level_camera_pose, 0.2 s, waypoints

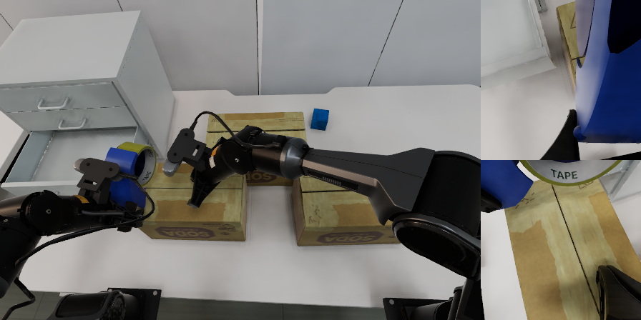R -137 515 282, -56 80 21, 34 -1 94, 0. L -278 504 207, 11 91 40, 96 0 -26, 58. Camera 705, -6 84 53, 100 8 0
R466629321444580521534499594000 L431626302511591540596500474058

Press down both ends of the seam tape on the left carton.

R466633320445581520535500594000 L430630302511591539596500474016
